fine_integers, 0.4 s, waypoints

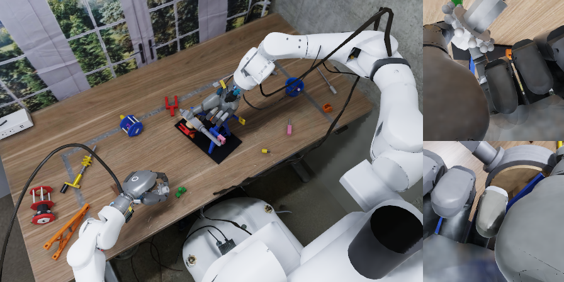R 479 32 243, -19 91 -37, -9 36 93, 77, tips -69 -111 238, -70 -206 237, -24 -130 145, -1 -129 144, 15 -132 138. L 380 214 105, -16 -41 -90, 91 -41 2, 20, tips -53 154 220, -54 183 220, -26 152 124, -7 162 127, 13 158 114. Camera -15 290 1093, 42 -27 -87, -54 -84 0
47873,3205,24339,2730,-24940,-17010,7746,-6934,-11108,23779,-7019,-20606,23691,-2426,-13021,14484,-125,-12908,14437,1511,-13151,13837,37978,21395,10515,23728,15330,-5352,2000,-5299,15399,21976,-5412,18328,22018,-2567,15211,12440,-742,16196,12705,1345,15769,11367

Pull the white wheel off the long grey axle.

47873,3211,24354,2750,-24954,-17004,3553,-6943,-11077,23776,-7013,-20593,23694,-2426,-13022,14484,-125,-12907,14439,1511,-13152,13836,39374,23980,8074,23303,15978,-5383,24,-5296,15399,21976,-5409,18324,22017,-2567,15210,12441,-742,16196,12705,1345,15770,11366
